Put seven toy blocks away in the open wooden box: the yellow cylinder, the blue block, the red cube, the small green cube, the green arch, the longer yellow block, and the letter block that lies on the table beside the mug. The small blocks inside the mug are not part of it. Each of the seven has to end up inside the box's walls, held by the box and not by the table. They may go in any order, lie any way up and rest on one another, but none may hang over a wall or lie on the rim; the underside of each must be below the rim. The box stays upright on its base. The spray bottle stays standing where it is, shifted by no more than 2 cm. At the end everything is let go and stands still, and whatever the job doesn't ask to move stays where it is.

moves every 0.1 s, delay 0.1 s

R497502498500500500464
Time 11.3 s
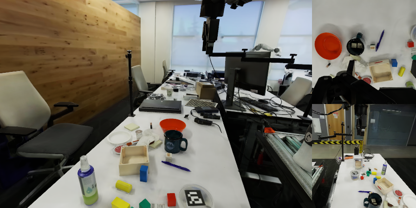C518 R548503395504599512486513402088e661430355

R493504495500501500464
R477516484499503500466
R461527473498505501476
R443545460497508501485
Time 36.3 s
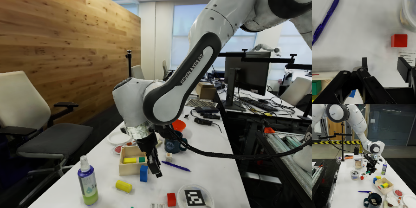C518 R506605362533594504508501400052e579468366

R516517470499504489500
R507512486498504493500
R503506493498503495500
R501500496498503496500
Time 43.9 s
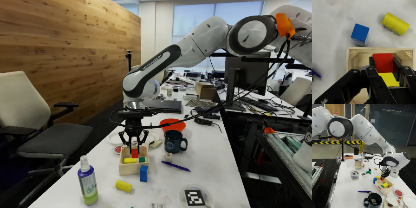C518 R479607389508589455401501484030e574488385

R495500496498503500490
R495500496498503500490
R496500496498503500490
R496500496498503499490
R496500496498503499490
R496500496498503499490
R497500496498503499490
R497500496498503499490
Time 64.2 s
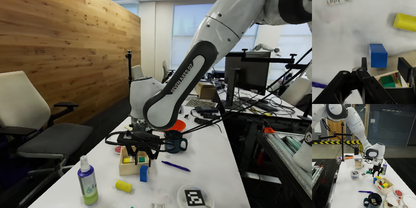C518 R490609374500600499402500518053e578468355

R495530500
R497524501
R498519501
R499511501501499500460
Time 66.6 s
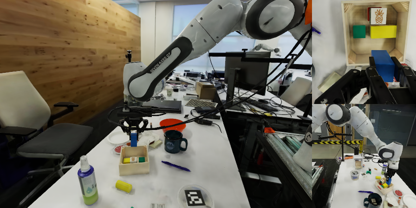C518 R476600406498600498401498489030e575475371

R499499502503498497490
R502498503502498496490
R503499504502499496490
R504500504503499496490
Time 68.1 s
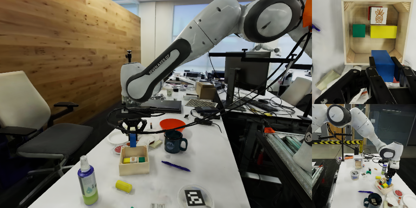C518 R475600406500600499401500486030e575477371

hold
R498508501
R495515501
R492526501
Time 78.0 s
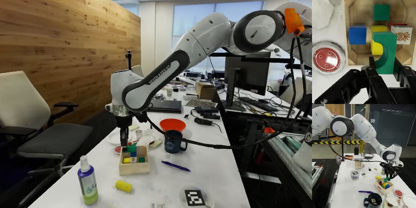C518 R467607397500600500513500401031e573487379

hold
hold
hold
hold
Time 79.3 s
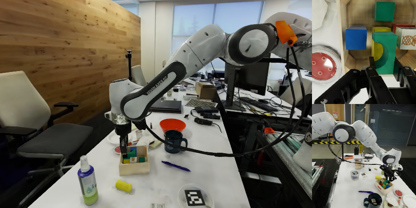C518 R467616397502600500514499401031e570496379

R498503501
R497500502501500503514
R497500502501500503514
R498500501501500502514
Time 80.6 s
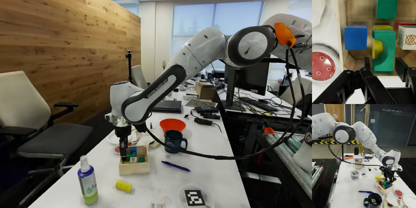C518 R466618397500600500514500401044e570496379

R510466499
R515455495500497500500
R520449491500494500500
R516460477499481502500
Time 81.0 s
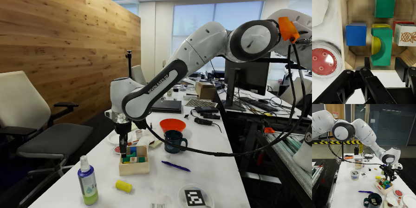C518 R466612396499600501515501401044e571492378

R511473464498469503500
R512486448496456505538
R514494440495448506538
R517496438494444506535
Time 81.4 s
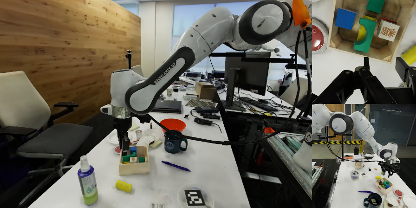C518 R466605388496600499539501408046e574483377

R518495440493444506526
R514502452493452505517
R510509464494461504508
R505513480496475502500
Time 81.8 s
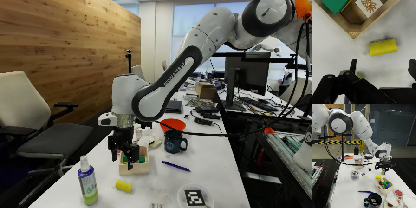C518 R470607367493599489585500447082e575480379

R500516490497486502500
R497512497498493501500
R495506500498497501500
R494501501498498501500
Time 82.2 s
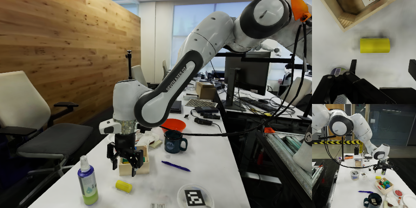C518 R473611363495599486592499461082e575482380

R493498501
R493498501
R493498501
R493498501
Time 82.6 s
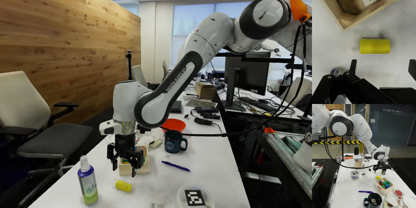C518 R472611363495599486592500461082e575482380

R494499501
R496500500
R496500500
R497500500
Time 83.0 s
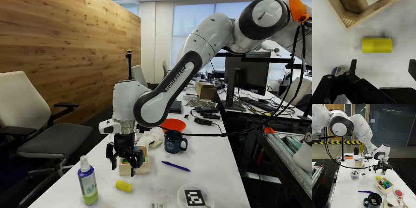C518 R471611363494599486592500462082e575483381

R498500500
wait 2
R496506501
R493513502499501500500
R492524504
R491533504
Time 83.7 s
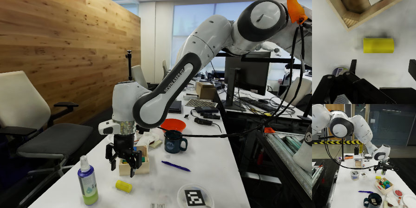C518 R471613363494599485592500461082e574485381

R492537503
R493538503
R495532502
R497525501
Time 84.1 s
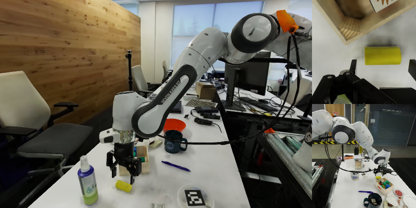C518 R470623364495598483592498461082e572493382

R498514501
R498506501
R498501502502500501460
R497499502502500501460
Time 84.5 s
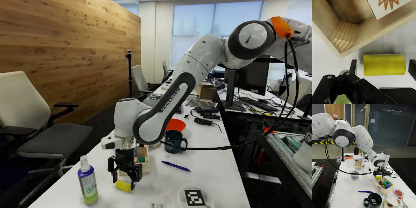C518 R471628363494598483592498461081e571497382

R498499502502500501460
R498499502502500501460
R499499502502500501460
R499500502502500500460
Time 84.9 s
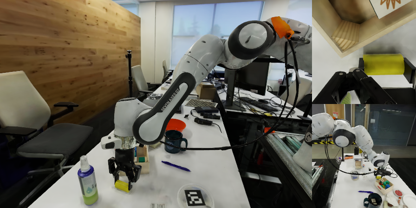C518 R470628363494598483592499461060e571497382

R500500502502500500460
R500500502
R500500502
R500500502
R500500502
R504484502
R508469501
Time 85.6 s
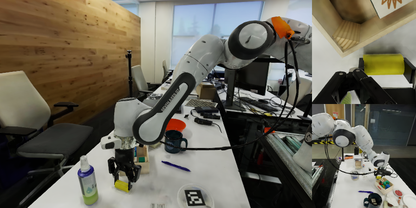C518 R470628363493598483592499461060e571496382

R517450501
R528436501501502499490
R534427510502511498490
R538424518502519497490
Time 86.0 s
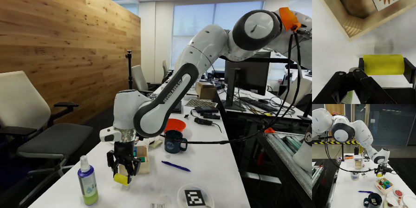C518 R470620364492599485592502462060e572490381

R536439534503534495490
R533455548504545494490
R536476558504554492490
R537489561504558491490
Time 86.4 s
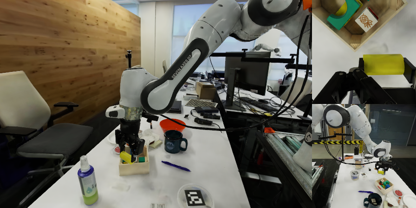C518 R475601376490599493575503434060e580472381

R535507555502556490490
R533520549501552491490
R525524531500539493490
R517525517499527494490
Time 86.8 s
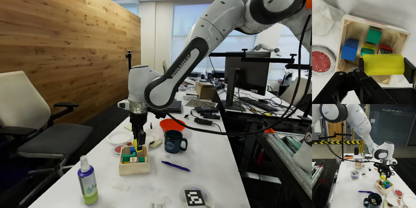C518 R482602394495600501536503407060e581469380

R509518503498516496490
R503510496497509498490
R500504494497506499490
R499501495497505499490
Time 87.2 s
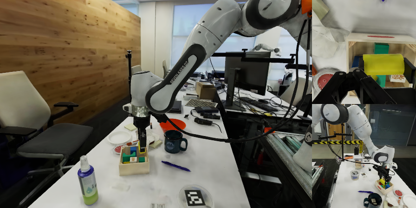C518 R486608400499600502517503402060e580472380

R500501495498504499490
R501502495498504499490
R501502495498504498490
R502502496498504498490
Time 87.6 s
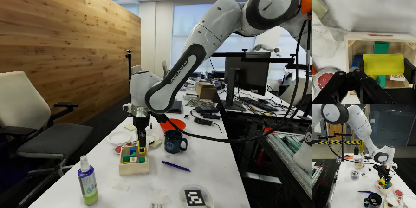C518 R485607400499600502516502401060e580472380

R502502496498503498490
R502502496498503498490
R502502496497503498490
R502502496497503498490
R502503496497503498490
R503503496497503498490
R503503496497503498490
R503502496497503498490
R503502496497503498490
R503502496497503498490
R503502496497503498490
R503502496497503498490
R502502497498503499490
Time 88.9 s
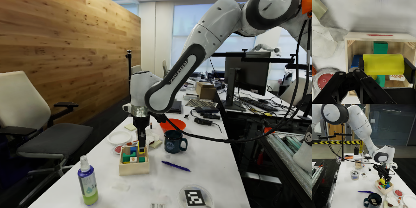C518 R486607399499600502515502401060e580472380

R501501498
hold
hold
hold
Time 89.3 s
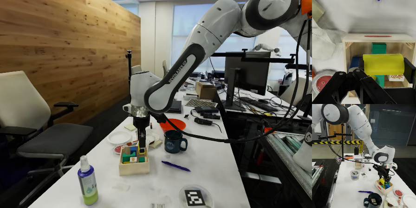C518 R486608399500600501514501401060e579472380

R499505500
R498510501
R497517501
R497522502
R497524502
R496525502
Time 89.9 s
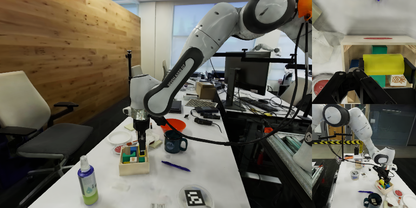C518 R486612399501600500513500401060e578475380

R496520502
R497516502
R497509501
R498504501
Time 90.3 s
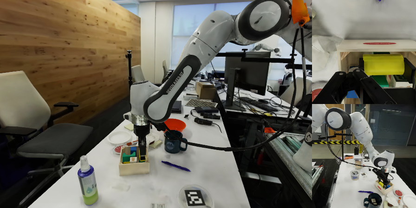C518 R487618399502600499513499401060e576479381

R497501501501501502514
R497500501501501502514
R497500501501500502514
R497500501501500502510
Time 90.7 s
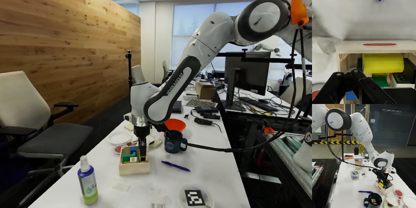C518 R487619399502600499513499401065e576479381

R497500501
R497500501
R497500501
R497500501
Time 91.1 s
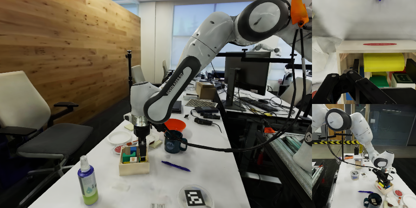C518 R487619399501600499512499401075e576479381

R498501501
hold
hold
R503487500
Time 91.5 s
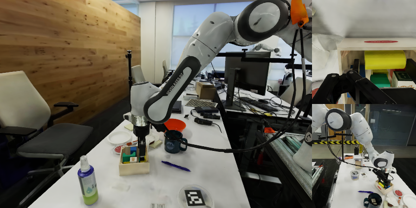C518 R486618399500600500512500401075e576479381

R505472499
R512454497
R521439494
R521427491
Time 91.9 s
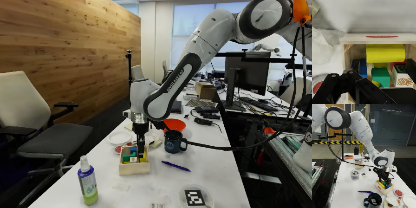C518 R484613399498600501512501401075e578476381

R518421489499500497500
R509426489499500497513
R501434489499500497513
R491457493499500497511
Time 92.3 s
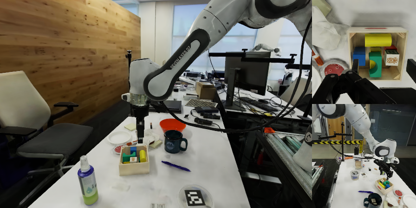C518 R484593399498600501513502401081e584465378

R482477498498500497500
R485491499498500498500
R490500500
R496504499
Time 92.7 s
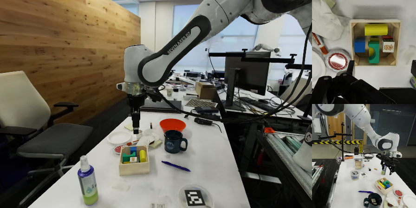C518 R480584398498600502512502401088e585462377

R499503498498500497500
R501501497
R501499497
R501499497
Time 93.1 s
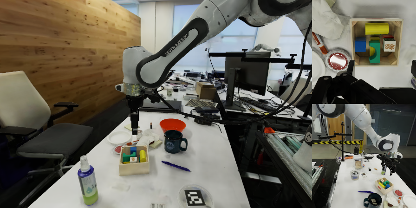C518 R479585399499600501512502401088e584464377

R501499497
R501499497
R501499497
R501499497
R501499497
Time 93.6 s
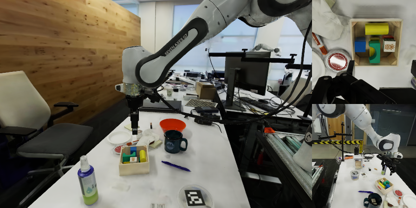C518 R479585398500600501512501401088e584464377

hold
hold
hold
hold
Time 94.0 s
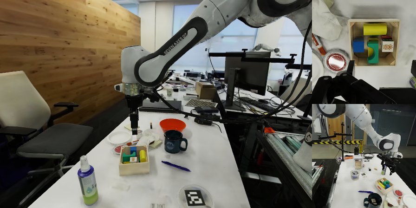C518 R479585398501600500512500401088e584464377

hold
hold
hold
hold
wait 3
